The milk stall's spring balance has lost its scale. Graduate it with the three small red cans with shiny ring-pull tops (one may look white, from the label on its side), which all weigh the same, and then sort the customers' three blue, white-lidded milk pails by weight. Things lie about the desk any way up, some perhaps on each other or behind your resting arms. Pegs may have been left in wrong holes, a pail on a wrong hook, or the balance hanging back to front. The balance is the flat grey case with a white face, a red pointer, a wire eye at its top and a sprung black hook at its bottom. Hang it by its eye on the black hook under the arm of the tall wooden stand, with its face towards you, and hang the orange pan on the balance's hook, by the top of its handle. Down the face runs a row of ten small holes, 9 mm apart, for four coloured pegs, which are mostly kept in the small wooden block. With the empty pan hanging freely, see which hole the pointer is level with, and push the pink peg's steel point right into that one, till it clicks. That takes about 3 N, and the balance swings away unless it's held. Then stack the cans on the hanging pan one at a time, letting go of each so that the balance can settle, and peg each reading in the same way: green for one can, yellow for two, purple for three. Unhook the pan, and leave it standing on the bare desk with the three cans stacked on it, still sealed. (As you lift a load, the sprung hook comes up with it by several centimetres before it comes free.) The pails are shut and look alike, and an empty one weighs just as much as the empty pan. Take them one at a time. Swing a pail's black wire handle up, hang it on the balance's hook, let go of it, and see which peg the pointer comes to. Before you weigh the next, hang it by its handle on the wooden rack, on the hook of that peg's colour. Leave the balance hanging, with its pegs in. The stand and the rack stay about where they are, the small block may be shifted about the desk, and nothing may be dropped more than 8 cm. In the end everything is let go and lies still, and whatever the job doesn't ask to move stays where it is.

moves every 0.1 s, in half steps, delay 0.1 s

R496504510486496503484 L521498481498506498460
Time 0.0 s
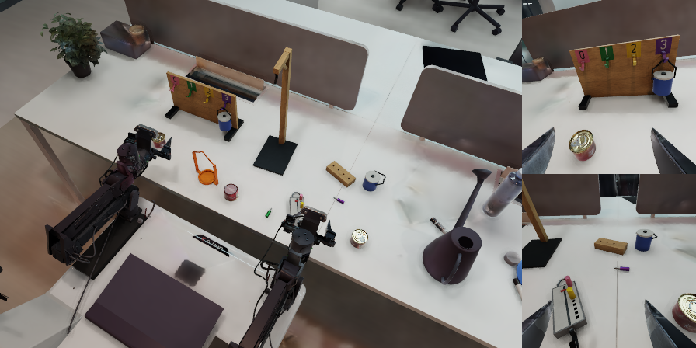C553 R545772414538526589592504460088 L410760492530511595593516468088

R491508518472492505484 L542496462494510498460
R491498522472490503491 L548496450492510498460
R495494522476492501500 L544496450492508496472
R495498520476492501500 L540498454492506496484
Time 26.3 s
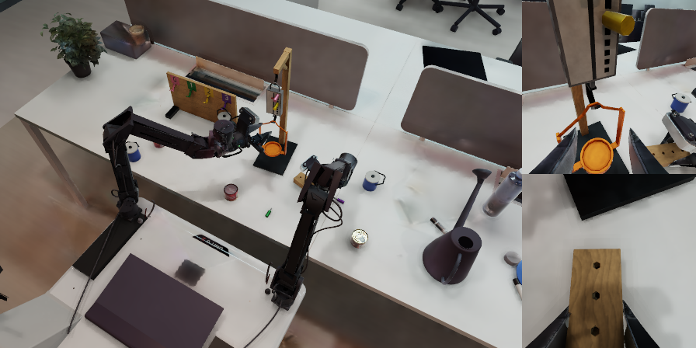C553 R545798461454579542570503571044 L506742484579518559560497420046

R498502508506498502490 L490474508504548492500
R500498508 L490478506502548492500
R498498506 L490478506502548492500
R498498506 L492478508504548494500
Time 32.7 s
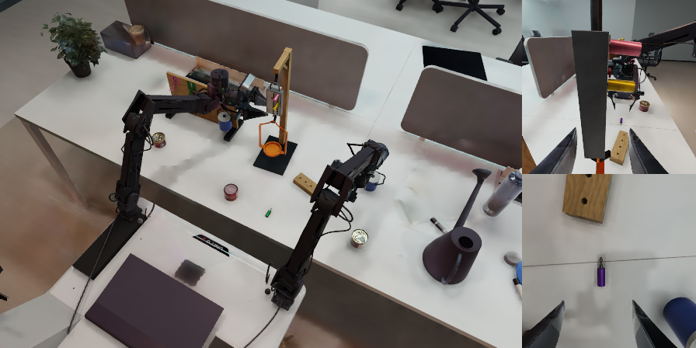C553 R576787444481598510552502585063 L510730492593502462462497407046

hold
hold
hold
R500500500500500498466
R500500500500500498466
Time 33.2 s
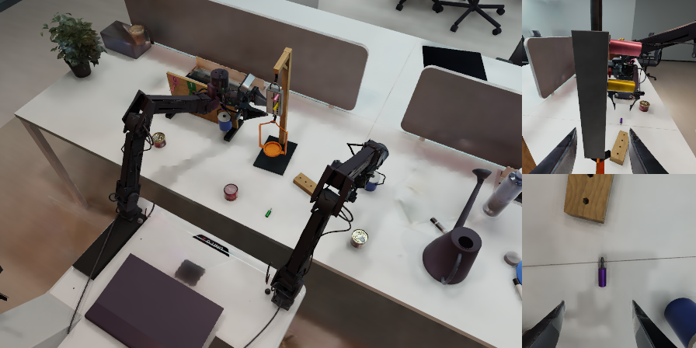C553 R576787443481598509552502585050 L510730492593502462462497407046

R500500500500500500480
hold
hold
hold
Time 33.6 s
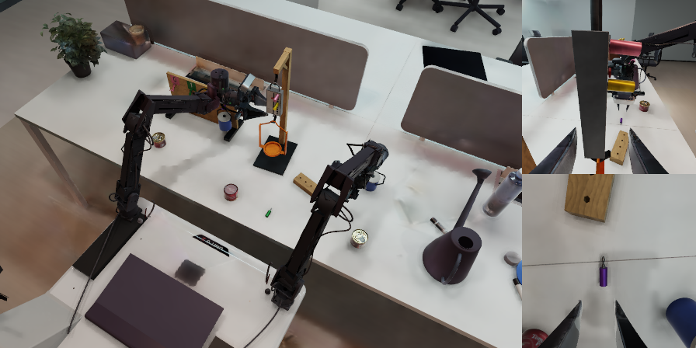C553 R576787443481598509552503585031 L510730492593502462462497407046

hold
R498522504
R496540506500502500500
R496546506500504500500
R498530504
R498526504
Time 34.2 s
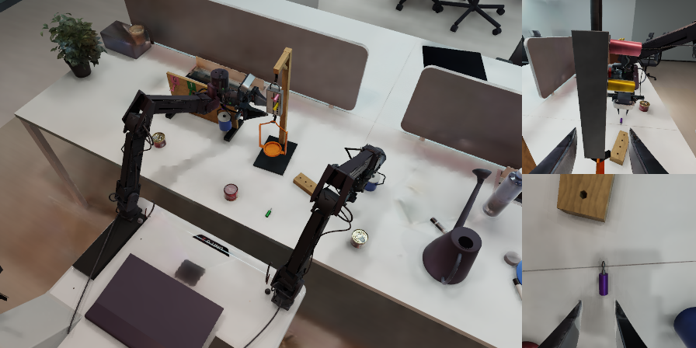C553 R576792443481598509553503585031 L510730492593502462462497407046

R496526504
R496528502
R496524500
R496522502
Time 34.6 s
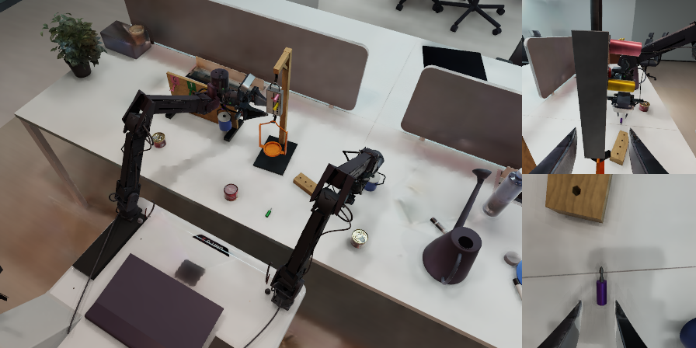C553 R575796444482598509553502585031 L510730492593502462462497407046

R496522502
R496522500
R496520500
R498514500
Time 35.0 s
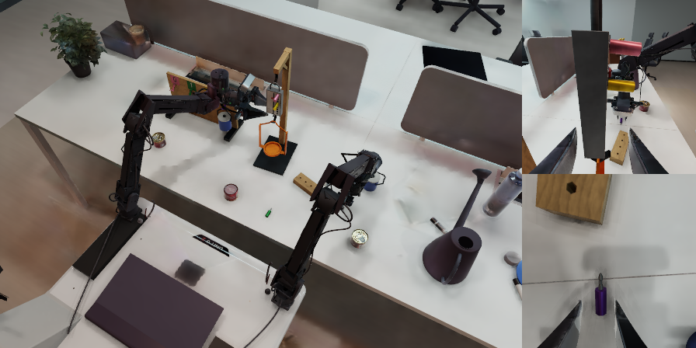C553 R575799444482598509553502585031 L510730492593502462462497407046

R498510500
R498508498
R498508498
R498506498
R498506498
R498504498
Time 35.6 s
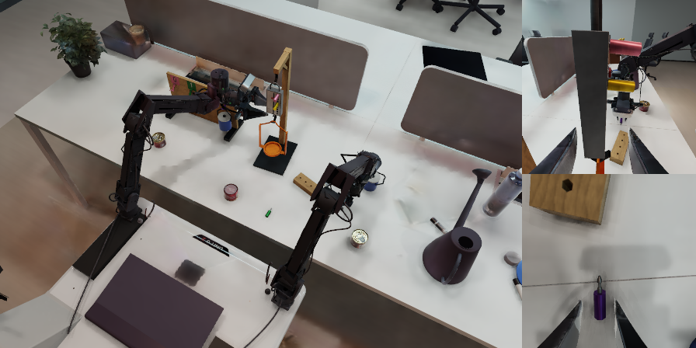C553 R575800444481598509553502585031 L510730492593502462462497407046

hold
hold
R500502500500500500469
R500502500500500500469
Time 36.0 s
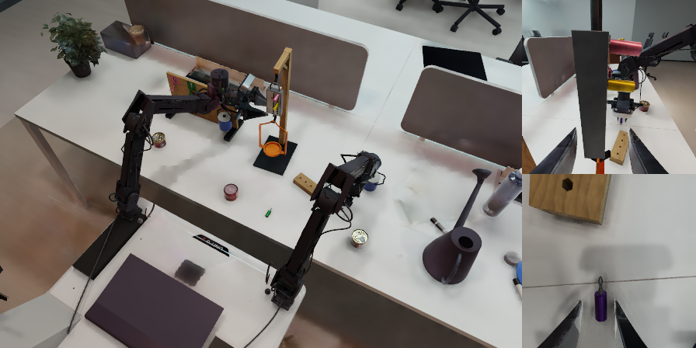C553 R574800444481598509553503584016 L510730492593502462462497407046

R500500500500500500484
R500500500500500500491
R500500500500500500491
R500500500500500500491
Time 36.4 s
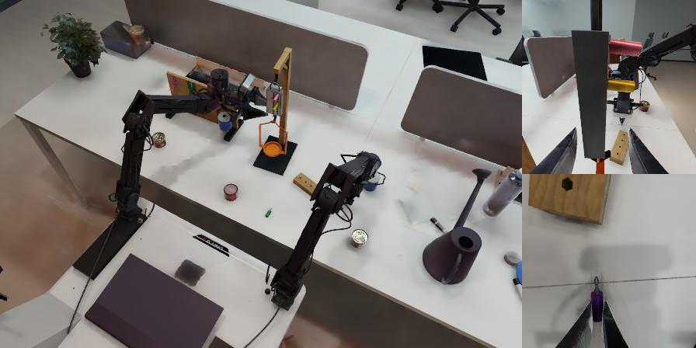C553 R574800444481598509553503584010 L510730492593502462462497407046

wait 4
R500476502500504500491
R500450506500506500491
R497454522500520498490
R491468532500534500490
R490482540500542500490
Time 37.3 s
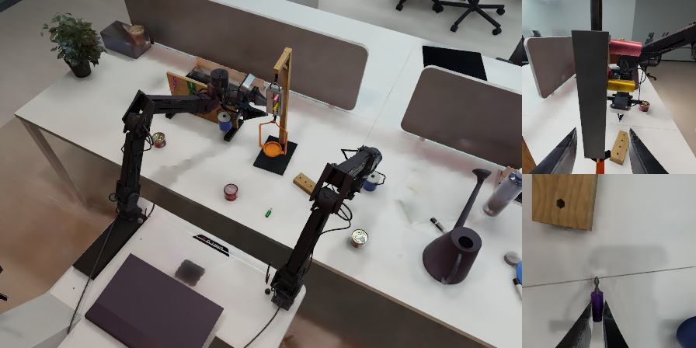C553 R574795448483598511562502578010 L510730492593502462462497407046

R494486540500544500490
R494500536500542500490
R499508534500538498490
R503506524500526498490
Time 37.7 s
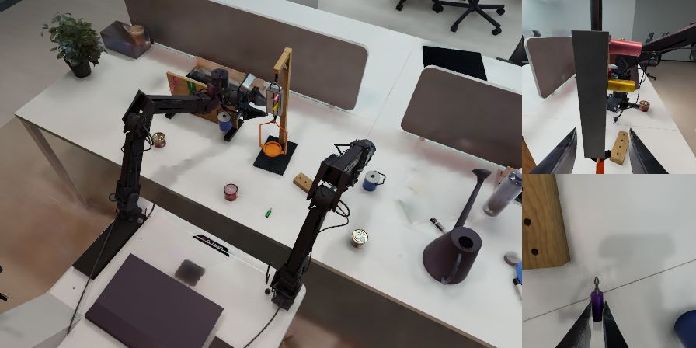C553 R572794454485598513578503562010 L510730492593502462462497407046

R505510512500512498490
R504514504
R506516502
R504516502
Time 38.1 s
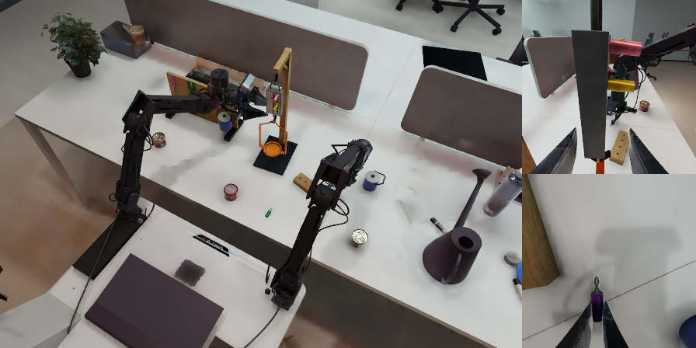C553 R571797456487598514583503556010 L510730492593502462462497407046

R504510502
R504510502
R504512502
R504512502
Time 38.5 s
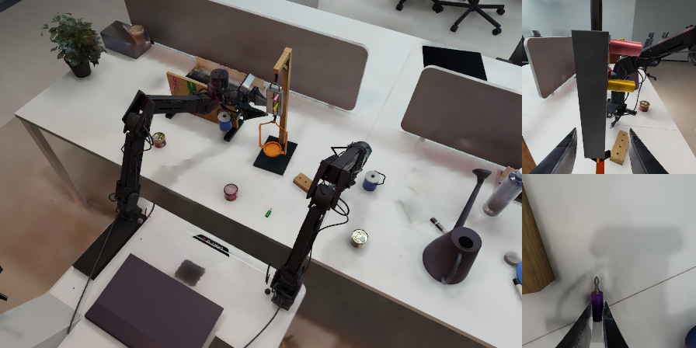C553 R571799456487598514583503556010 L510730492593502462462497407046

R504506502
R504502502
R504502502
R504502502
R504502502
R504502502
R504502502
R504502502
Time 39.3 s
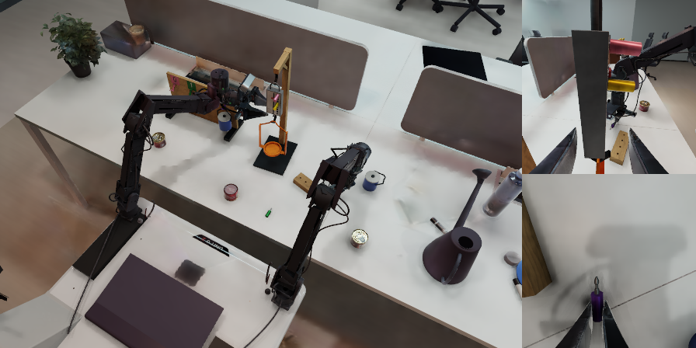C553 R571800456487598514583503556010 L510730492593502462462497407046

hold
hold
R502500498500500500521
R502500498500500500521
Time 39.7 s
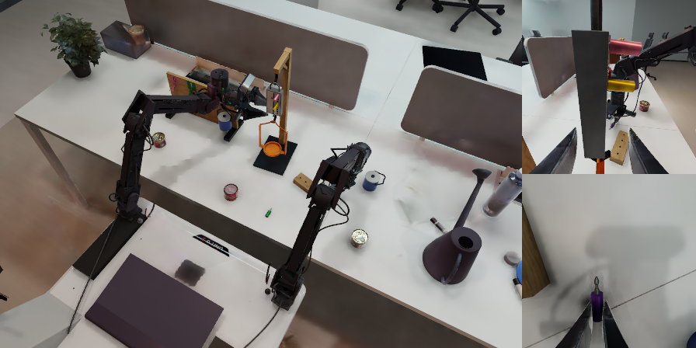C553 R572800456487598515583502556012 L510730492593502462462497407046

R502500498500500500515
hold
hold
R504500500
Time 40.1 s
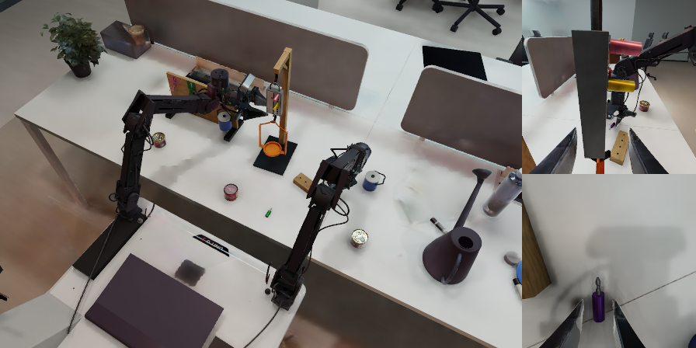C553 R571801456487598515583503556028 L510730492593502462462497407046

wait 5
R504468494
R506438490
R482410493512508503500
R454392500524512505500
R433398513536516508500
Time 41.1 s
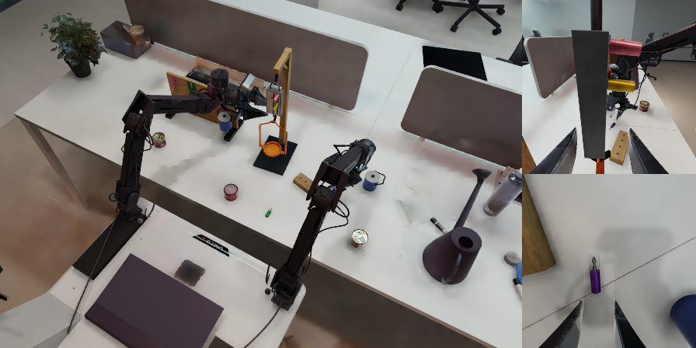C553 R573791454491598518585499552029 L510730492593502462462497407046

R425414521540518510500
R425422525540520510500
R429420527542520510500
R431418527542520510500
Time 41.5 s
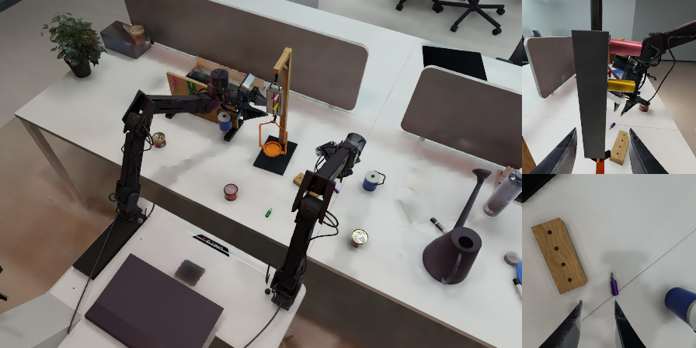C553 R562776456493591540591489540029 L510730492593502462462497407046

R431418525542520510500
R429418523542520510500
R431418523542520508500
R435418521542520508500
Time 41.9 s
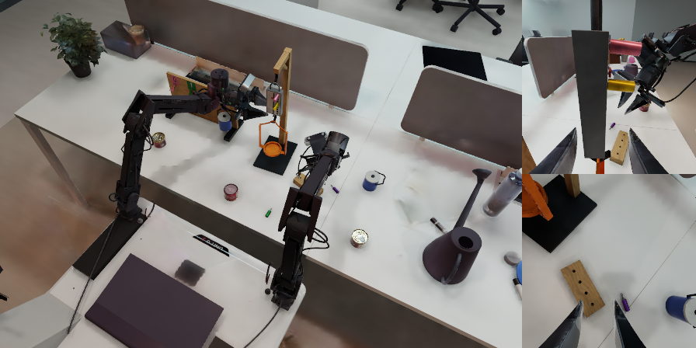C553 R550763460498579562596484523029 L510730492593502462462497407046

R437418521542520508500
R437416519542522508500
R437416519542522508500
R439416517542522508500
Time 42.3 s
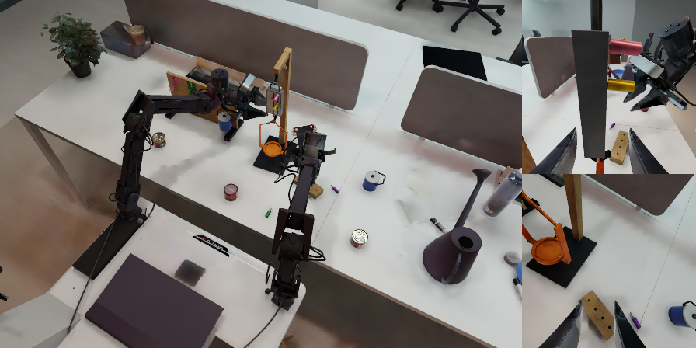C553 R539750464507561579598481506029 L510730492593502462462497407046

R439416517542520506500
R439416515542520506500
R439414515542522508500
R443414514542522508500
